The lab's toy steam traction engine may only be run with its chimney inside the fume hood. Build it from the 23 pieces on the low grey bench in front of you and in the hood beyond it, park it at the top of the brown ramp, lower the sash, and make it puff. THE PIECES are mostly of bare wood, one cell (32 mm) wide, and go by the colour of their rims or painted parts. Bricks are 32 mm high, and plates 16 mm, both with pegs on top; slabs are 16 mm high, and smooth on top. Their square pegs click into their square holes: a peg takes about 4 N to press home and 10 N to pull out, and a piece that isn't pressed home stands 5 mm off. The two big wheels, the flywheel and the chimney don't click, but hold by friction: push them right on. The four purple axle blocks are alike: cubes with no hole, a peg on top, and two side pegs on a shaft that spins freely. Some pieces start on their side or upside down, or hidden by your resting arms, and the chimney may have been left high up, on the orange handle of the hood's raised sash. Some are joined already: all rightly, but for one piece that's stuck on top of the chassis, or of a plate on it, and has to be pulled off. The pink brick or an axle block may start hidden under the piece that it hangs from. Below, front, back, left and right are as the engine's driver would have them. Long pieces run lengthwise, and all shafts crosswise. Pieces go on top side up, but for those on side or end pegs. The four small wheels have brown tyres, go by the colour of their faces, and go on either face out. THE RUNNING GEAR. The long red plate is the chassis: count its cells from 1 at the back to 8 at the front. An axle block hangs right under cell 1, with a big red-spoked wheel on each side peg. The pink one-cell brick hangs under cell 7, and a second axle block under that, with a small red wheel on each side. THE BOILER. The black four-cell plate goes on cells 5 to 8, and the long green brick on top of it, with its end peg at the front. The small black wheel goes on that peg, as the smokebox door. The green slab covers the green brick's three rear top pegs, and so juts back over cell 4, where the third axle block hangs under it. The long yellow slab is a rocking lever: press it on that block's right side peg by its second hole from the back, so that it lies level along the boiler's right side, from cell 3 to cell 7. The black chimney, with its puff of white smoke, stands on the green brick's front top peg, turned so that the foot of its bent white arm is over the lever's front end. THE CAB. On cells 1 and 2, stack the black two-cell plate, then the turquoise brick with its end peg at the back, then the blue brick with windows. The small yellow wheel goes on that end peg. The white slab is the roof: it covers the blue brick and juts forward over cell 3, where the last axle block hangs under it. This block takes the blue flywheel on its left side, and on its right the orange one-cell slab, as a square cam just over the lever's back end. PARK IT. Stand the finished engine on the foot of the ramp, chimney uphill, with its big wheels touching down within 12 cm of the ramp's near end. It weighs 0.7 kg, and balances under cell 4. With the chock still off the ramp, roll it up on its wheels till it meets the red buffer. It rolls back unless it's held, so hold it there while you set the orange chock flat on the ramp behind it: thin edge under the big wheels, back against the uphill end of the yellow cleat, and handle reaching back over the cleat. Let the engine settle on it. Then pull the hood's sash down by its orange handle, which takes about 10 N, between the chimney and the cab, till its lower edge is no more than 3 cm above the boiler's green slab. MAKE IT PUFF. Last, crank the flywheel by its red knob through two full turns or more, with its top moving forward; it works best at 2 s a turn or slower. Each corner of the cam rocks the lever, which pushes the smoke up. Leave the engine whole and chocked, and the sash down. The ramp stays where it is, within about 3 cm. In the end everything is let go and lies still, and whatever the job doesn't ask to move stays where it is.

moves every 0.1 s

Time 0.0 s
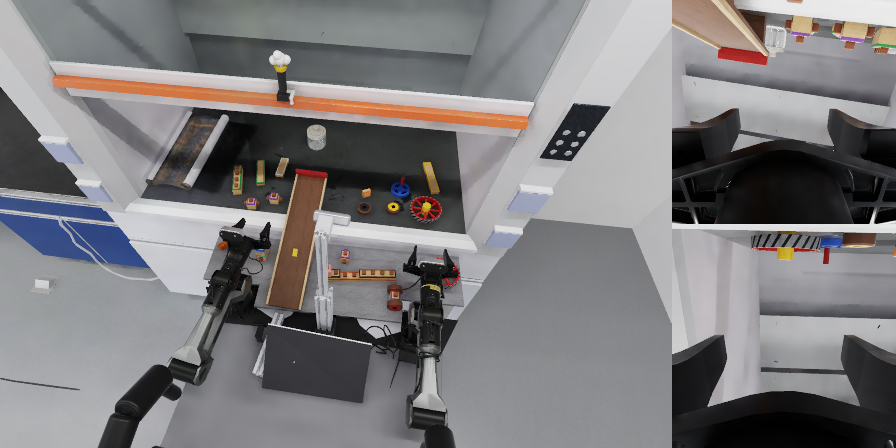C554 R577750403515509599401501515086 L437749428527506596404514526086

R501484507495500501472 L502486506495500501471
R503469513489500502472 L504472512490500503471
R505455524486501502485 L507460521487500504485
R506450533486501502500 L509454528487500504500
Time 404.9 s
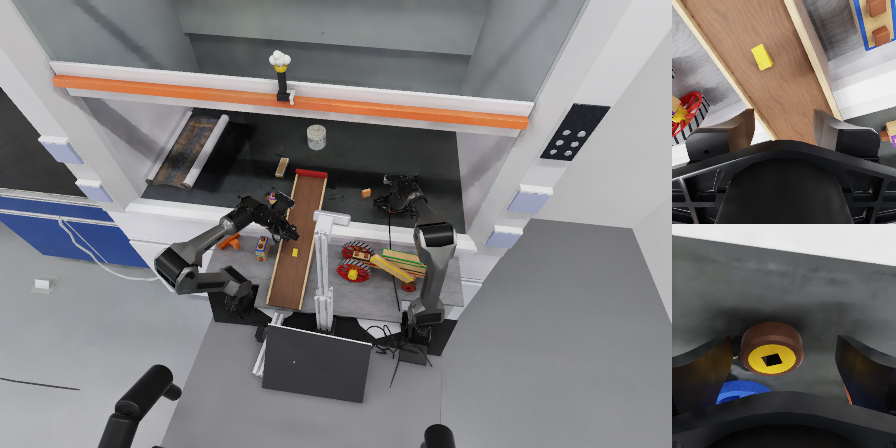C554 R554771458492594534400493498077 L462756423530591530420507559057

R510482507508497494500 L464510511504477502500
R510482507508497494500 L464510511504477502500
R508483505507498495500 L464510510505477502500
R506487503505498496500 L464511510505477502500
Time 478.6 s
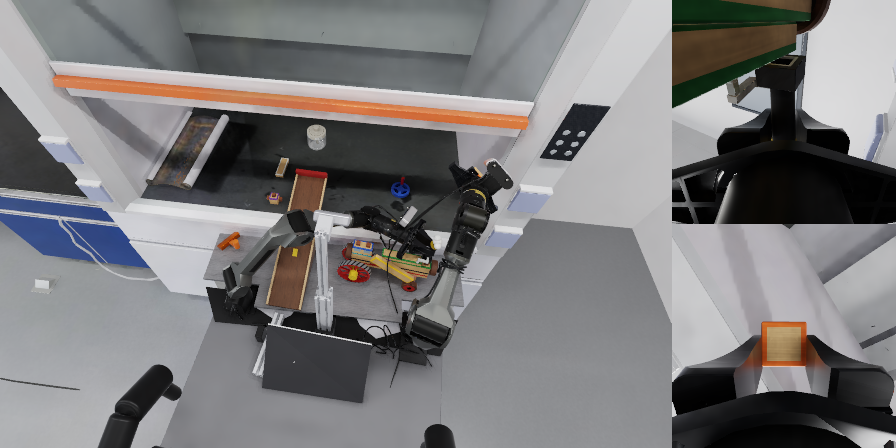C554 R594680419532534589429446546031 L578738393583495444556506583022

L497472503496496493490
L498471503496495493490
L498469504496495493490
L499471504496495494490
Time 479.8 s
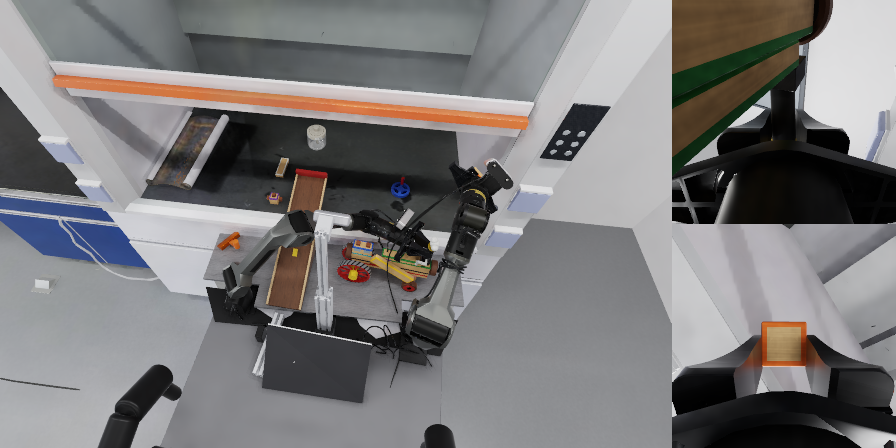C554 R594680419532534589429446546031 L577739393582490444556505583022

L501480505497495498490
L501481504498495498490
L501482504499496498490
L500483503500497498490
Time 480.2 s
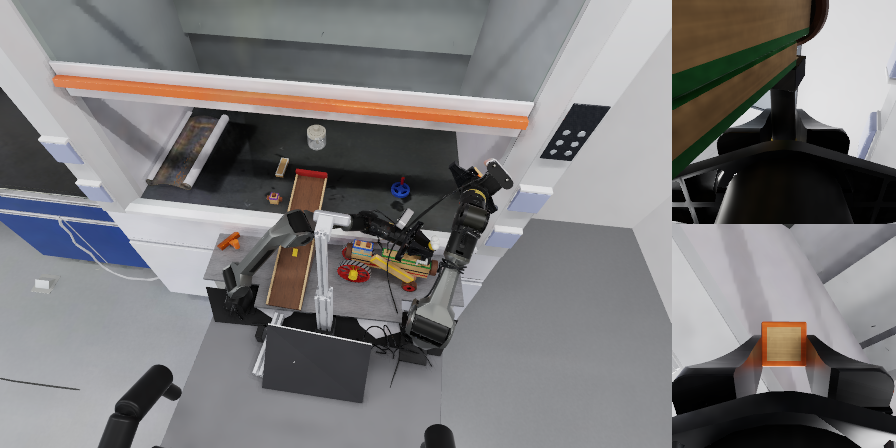C554 R594680419532534589429446546031 L578739394585491448553507585022

L499483501500499497490
L498485499499500497490
L498489499
L499493499
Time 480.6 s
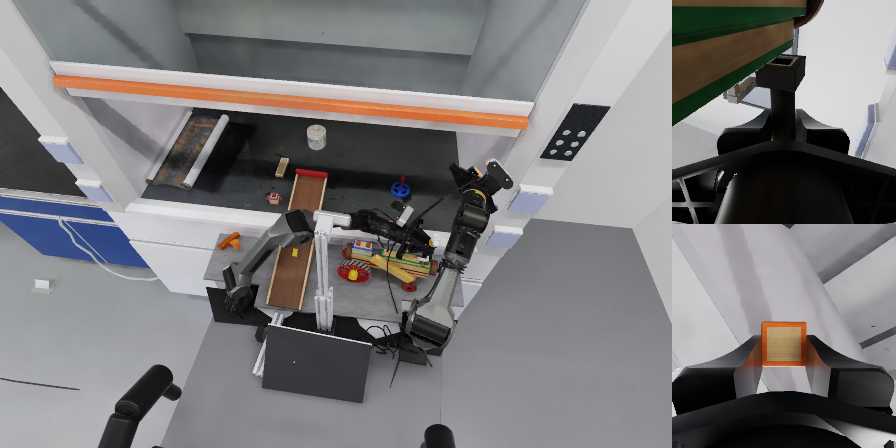C554 R594680419532534589429446546031 L578736395586489449551506586022

L499496498
L499497498
L499497498
L499497498
L500498499
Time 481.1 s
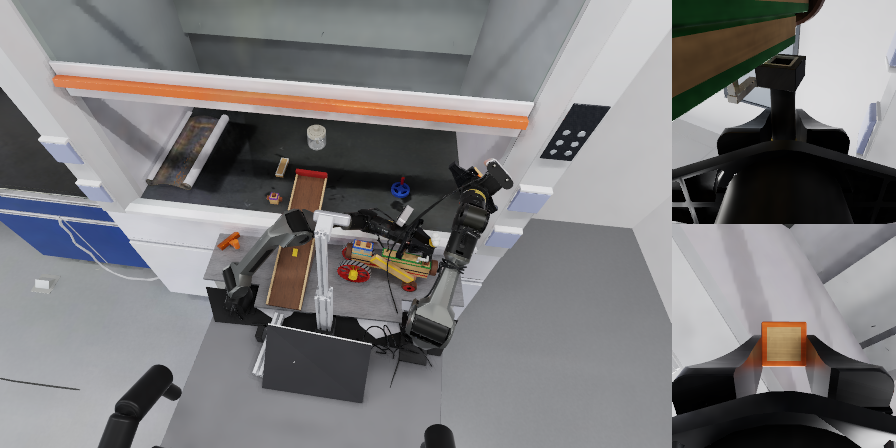C554 R594680419532534589429446546031 L577736395585489449552506585022

hold
hold
hold
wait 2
L501502497500499499490
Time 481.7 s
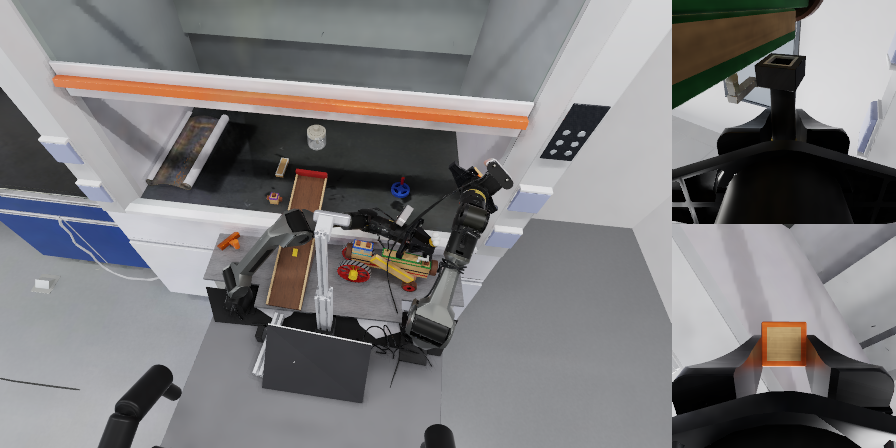C554 R594680419532534589429446546031 L577735395585488449552506585022

L502504495499498498490
L502507495
L502509497
L501511499
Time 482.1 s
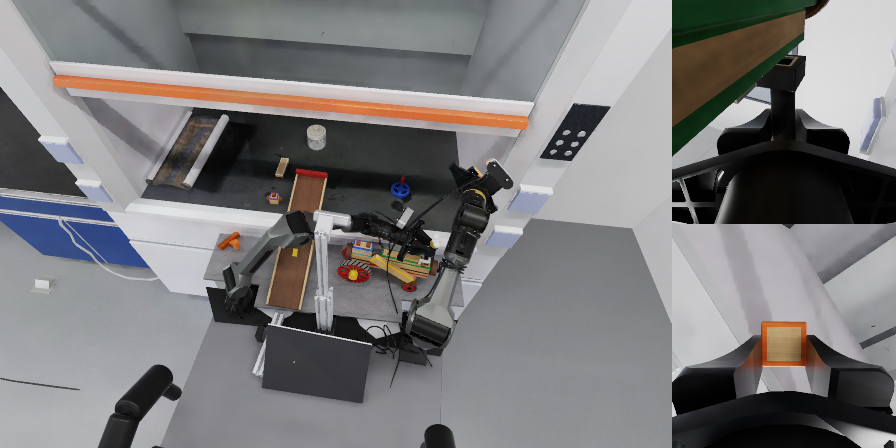C554 R594680419532534589429446546031 L578735393585485450551505586022

L501513500
L501513501
L501512500
L500512500
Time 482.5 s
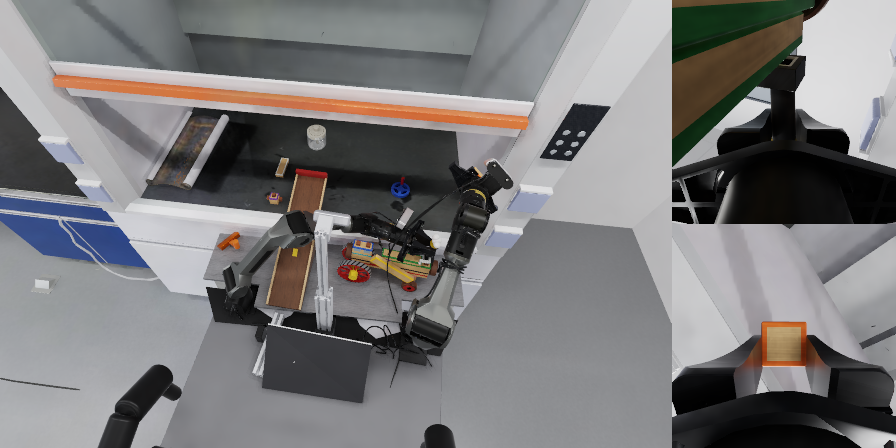C554 R594680419532534589429446546031 L578735393585485450551505586022

L500511500
L500511500
L500511500
L500509500
L500506500
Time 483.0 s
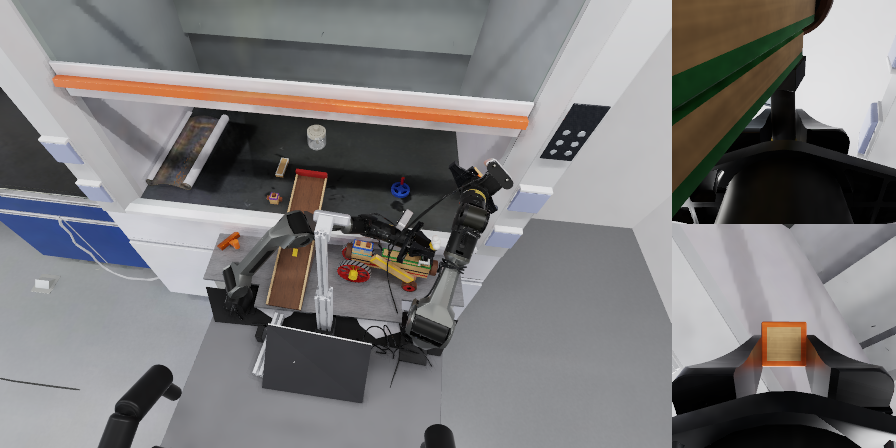C554 R594680419532534589429446546031 L578737393586486450551506586022

L500502500
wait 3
L500501500
L500502500500501500490
L500503500
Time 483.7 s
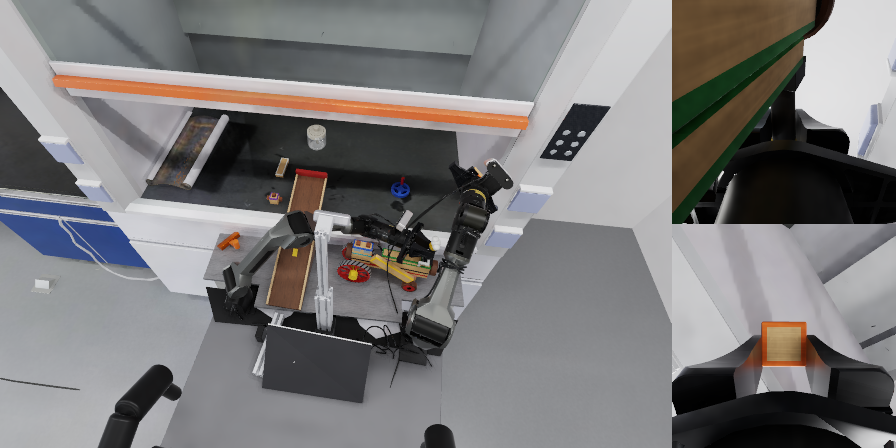C554 R594680419532534589429446546031 L578738393585486450551506586022

L500504501
L500502501
L500501501
L500501501
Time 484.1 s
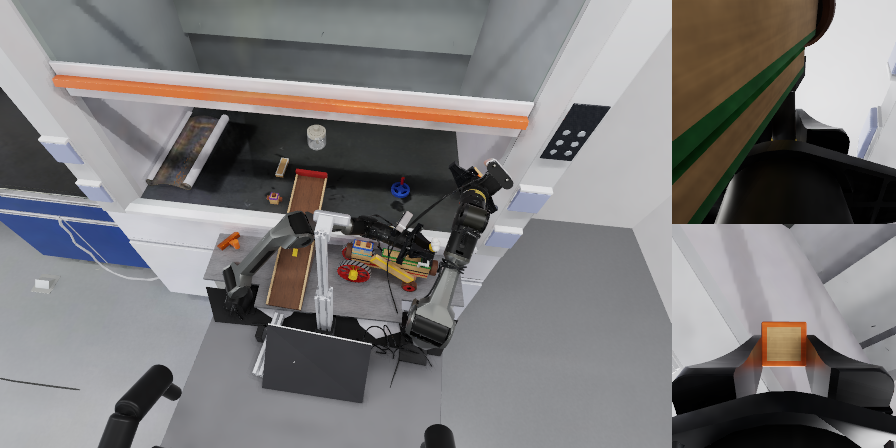C554 R594680419532534589429446546031 L578739393585486450552506585022

hold
L500501501
L500501501
L499502501
L499503501
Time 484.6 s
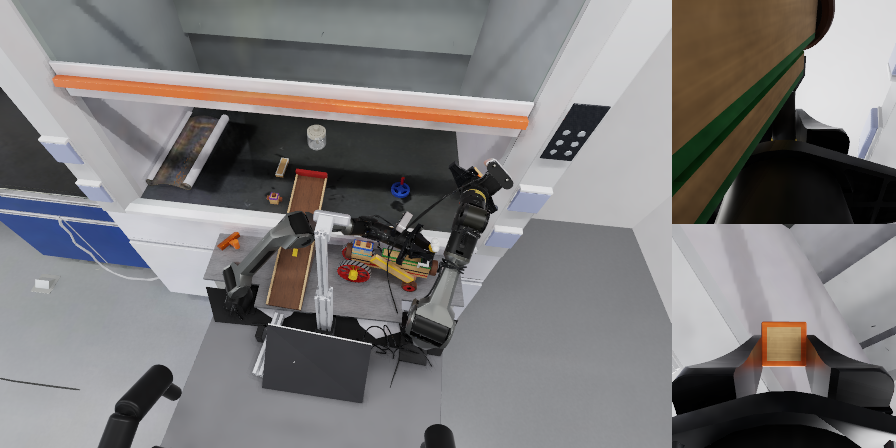C554 R594680419532534589429446546031 L578740393585486449552506585022

L500503501
L500504501
L500506501
L500508501
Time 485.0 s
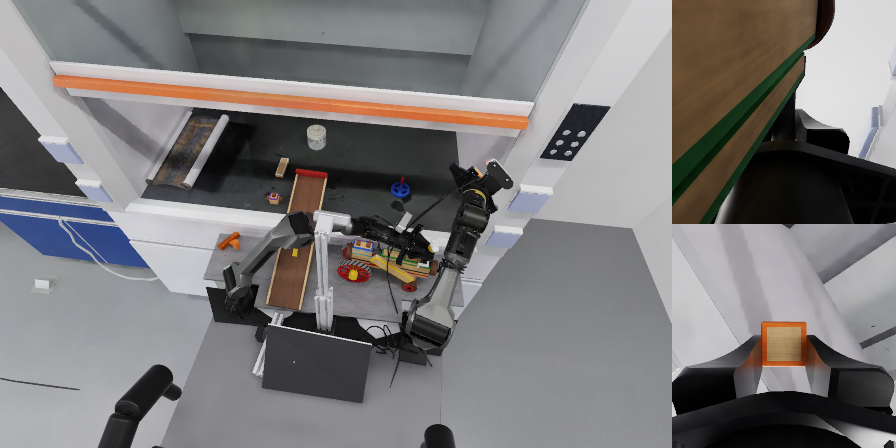C554 R594680419532534589429446546031 L578740393585485449552505585022

L500508501
L500508501
L501508501
L501508501
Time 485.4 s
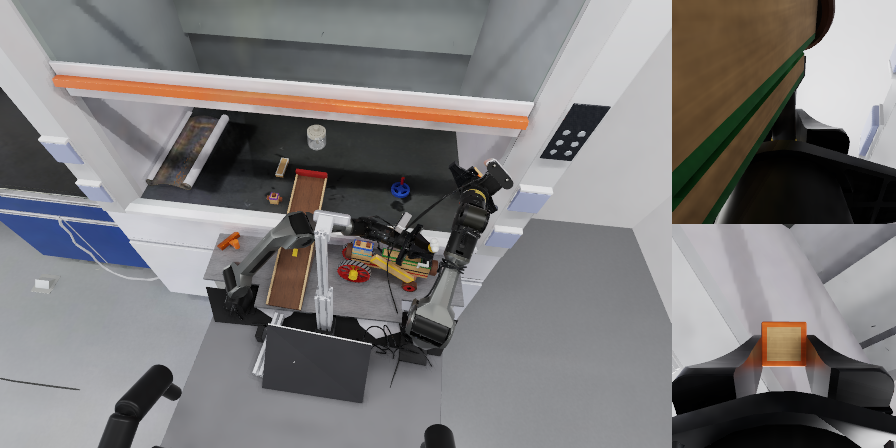C554 R594680419532534589429446546031 L578740393585484449552505585022

L501508502
L501507501
L501507501
L501507501
L500506501
L500506501
L501506501
L501505500
L500505501
L500505501
L501505500
L501504500
L500504500
L500504501
L500504500
L500504500
L500504500
L500503500
L500503500
L501503500
L501503500
L500503500
L500503501
L500502501
L501502500
L501502500
L500502500
L500502501
L501509500500500502490
L502516500501500504490
L502523500501498505490
L503529500501496507490
L502535501501499509490
L502541500501503511490
L503540500501502511490
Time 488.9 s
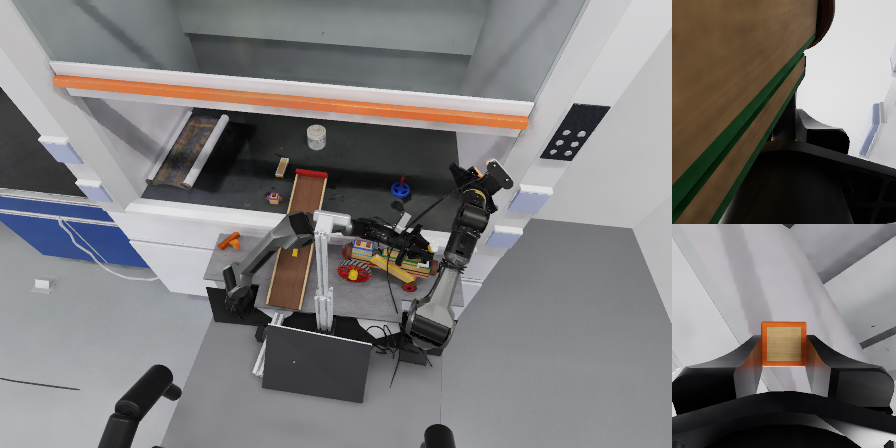C554 R594680419532534589429446546031 L577740392584483449552504585022

L503539499501500510490
L502530500501498508490
L502521501501498506490
L501513501500499504490
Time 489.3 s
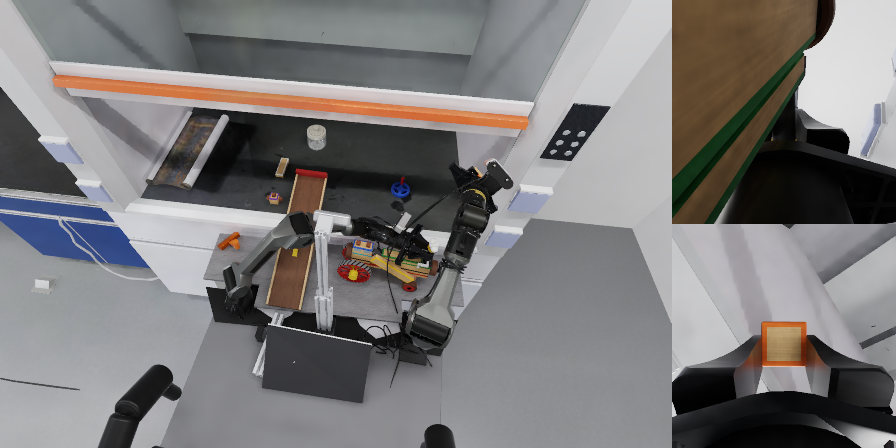C554 R594680419532534589429446546031 L577740392584483449553504585022

L501505501500499502490
L501504501
L501504501500499501490
L501505501
L501505501
L501505501
L501505501
L501505501
L501505501
L501504501
L501505501
L501505501
L501505501
L502505501
L501505501
L501505501
L502508502500499503490
L503511503501498503490
L503513505501498504490
L504515506501497504490
L504516505501497505490
L504516504501495505490
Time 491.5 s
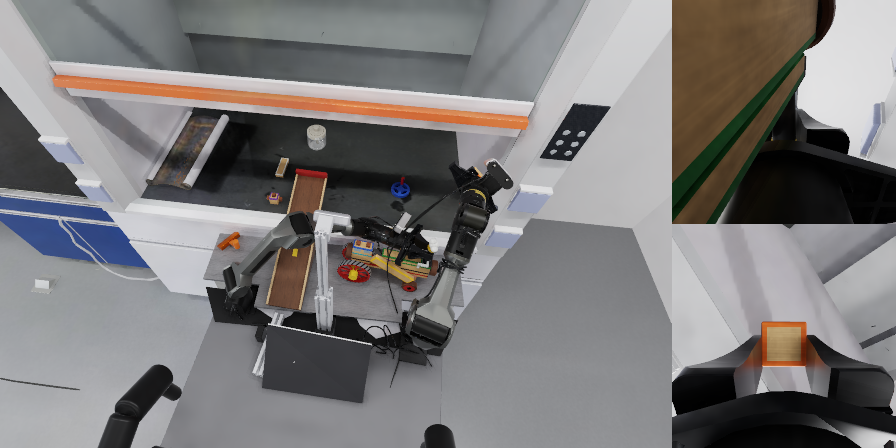C554 R594680419532534589429446546031 L577740393584483449552504585022

L504515504501494504490
L503515505501497504490
L503515504501501505490
L503515503501505505490
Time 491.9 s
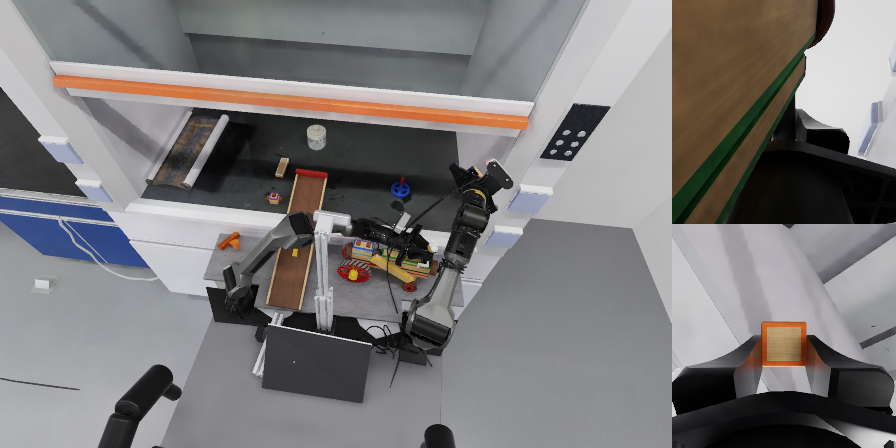C554 R594680419532534589429446546031 L578740393585483449552505585022

L502515502501507504490
L503516503501502504490
L503516503501496504490
L504516503502492504490
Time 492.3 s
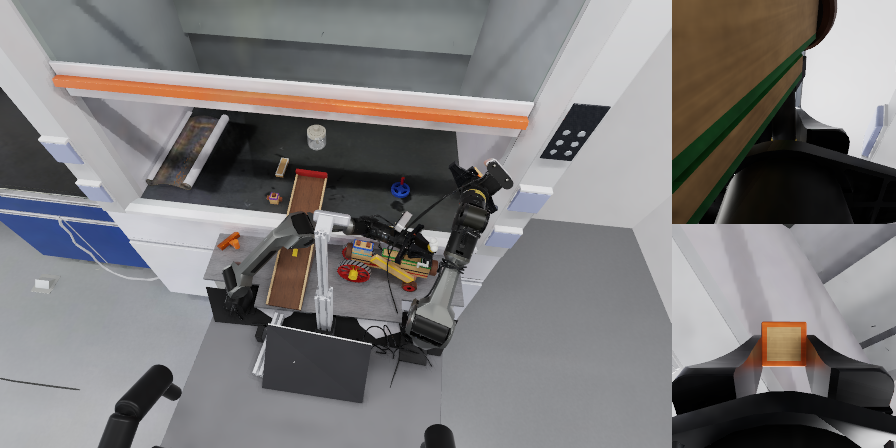C554 R594680419532534589429446546031 L577740393583482447555505584022

L504516504502490504490
L504516505502495505490
L503515505501500505490
L503515503501503505490
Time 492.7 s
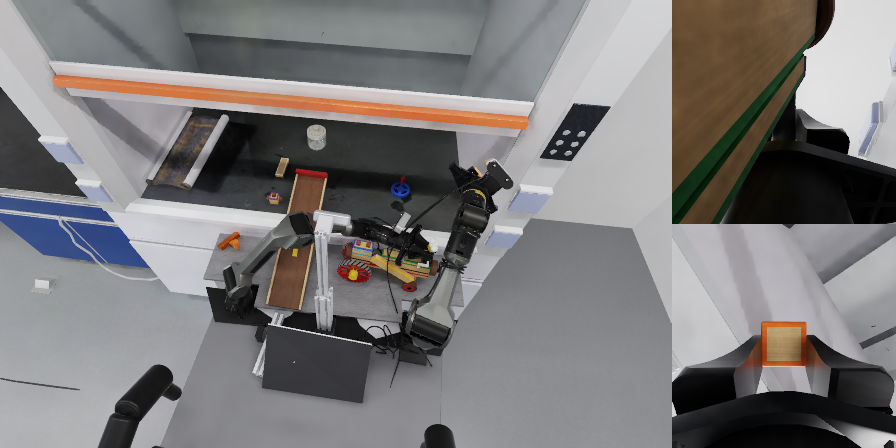C554 R594680419532534589429446546031 L578740393584483449552505585022

L503515502501505505490
L503515503501501504490
L503515503501497504490
L503516502502496504490
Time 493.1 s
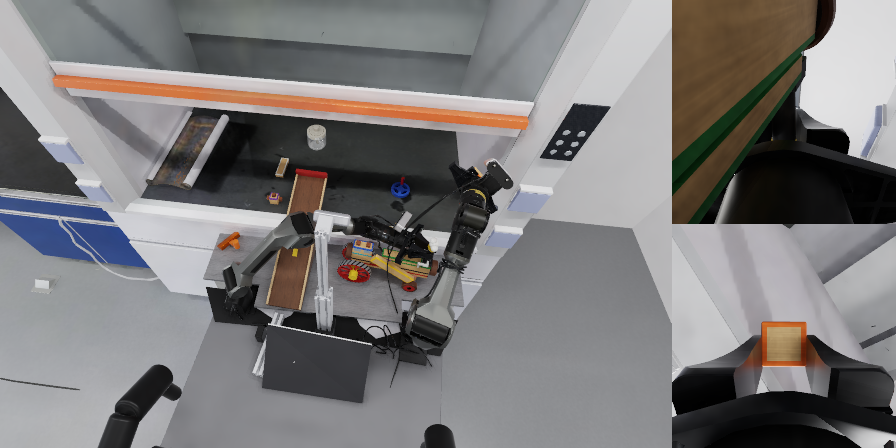C554 R594680419532534589429446546031 L578740393583483447554505584022

L503516503502497504490
L503515503502497504490
L503515503501498505490
L503515503501498505490
L503515503501498505490
L503515503501498505490
L503515503501498505490
L503515503501498505490
L503515502501498504490
L503515502501498504490
L503515503501498505490
L503515503501498505490
L503522503502498506490
L504529503502498508490
L504537502502496510490
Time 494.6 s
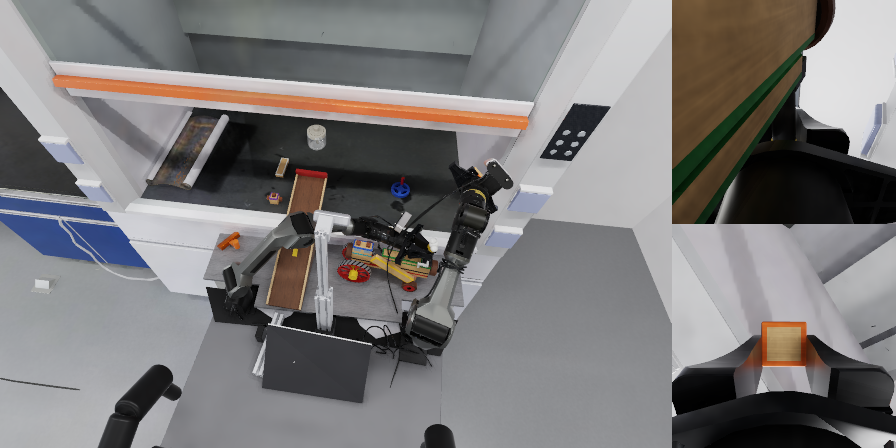C554 R594680419532534589429446546031 L577740393583482448554504584022

L504544502503494512490
L504550503503496513490
L500500500500500500490
L500500500
L500504501
L500504500
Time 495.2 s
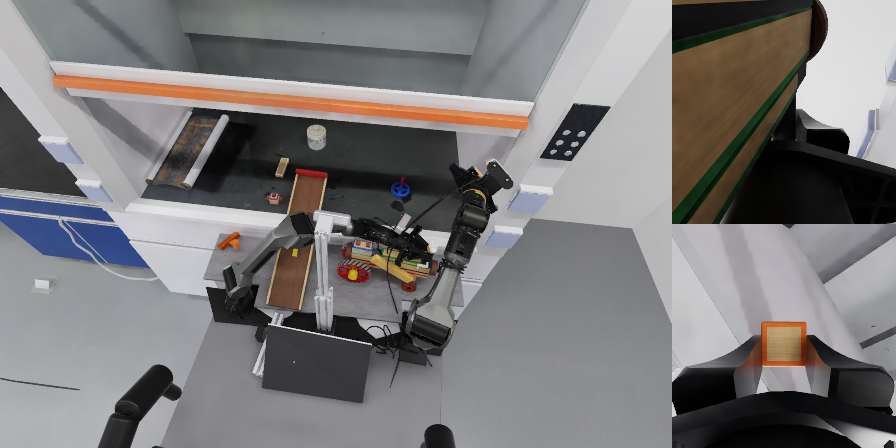C554 R594680419532534589429446546031 L578743393585485449552506585022

L500504500500500501526
L500504500500500501526
L501504500500500501518
L500504500
